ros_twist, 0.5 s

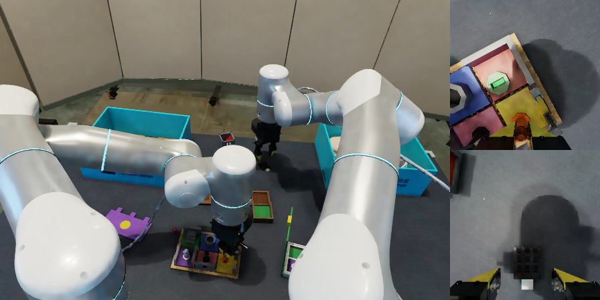R 965 -131 58, 0 0 -100, 52 -85 0, 51. L 503 1 70, 0 -1 -100, -56 -83 0, 12. Camera 15 -3 911, 75 3 -66, 7 -100 4

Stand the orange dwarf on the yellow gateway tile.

right_twist: {linear: {x: 0.000, y: 0.000, z: 0.000}, angular: {x: 0.00, y: 0.00, z: 0.00}}
right_gripper: {position: 0.052}
left_twist: {linear: {x: -0.001, y: 0.001, z: -0.002}, angular: {x: 0.00, y: 0.00, z: 0.00}}
left_gripper: {position: 0.000}
